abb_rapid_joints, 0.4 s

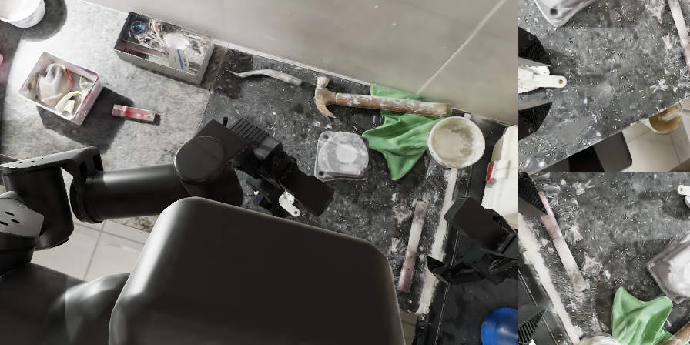R joints 87 -87 -52 -134 -33 42 20, 270 -321 128, 18 21 -96, 92 -38 9, 98. L joints -19 28 -62 -118 -45 47 -81, 246 -15 88, -13 -31 -94, -94 35 1, 42. Camera 107 1 977, 20 7 -98, 32 -95 0
T_ROB_R: MoveAbsJ [86.6,-87.1,-51.6,-134.4,-32.9,41.7,19.6], vmax, fine, tool0;
T_ROB_R: g_MoveTo 98.4;
T_ROB_L: MoveAbsJ [-19.1,27.9,-62.4,-118.5,-44.7,47.2,-81.3], vmax, fine, tool0;
T_ROB_L: g_MoveTo 41.9;

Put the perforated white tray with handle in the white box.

T_ROB_R: g_MoveTo 99.6;
T_ROB_L: MoveAbsJ [-19.3,25.7,-63.8,-116.0,-45.2,46.6,-80.0], vmax, fine, tool0;
T_ROB_L: g_MoveTo 40.1;
